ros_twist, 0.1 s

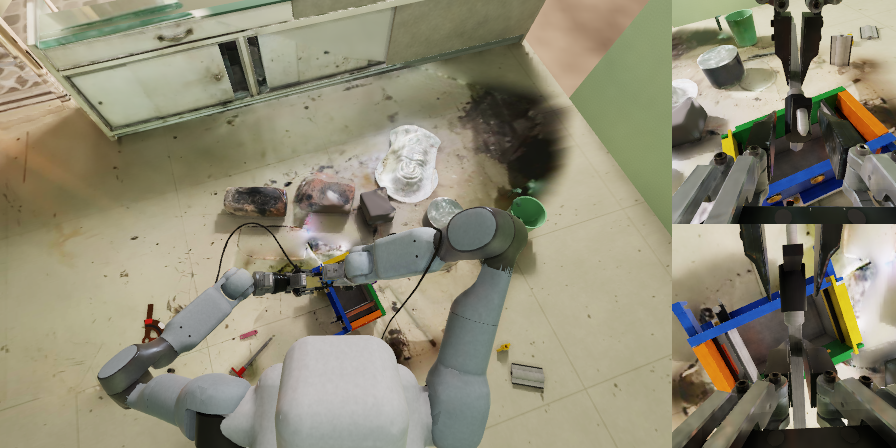R 375 -23 306, 14 15 -98, 98 9 15, 10. L 372 24 300, 14 -91 -39, -99 -8 -15, 33. Camera 46 15 1509, 41 -2 -91, 0 -100 2

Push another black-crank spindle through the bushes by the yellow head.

right_twist: {linear: {x: 0.000, y: 0.000, z: 0.000}, angular: {x: 0.00, y: 0.00, z: 0.00}}
right_gripper: {position: 0.000}
left_twist: {linear: {x: 0.004, y: 0.003, z: 0.002}, angular: {x: 0.00, y: -0.04, z: -0.01}}
left_gripper: {position: 0.000}
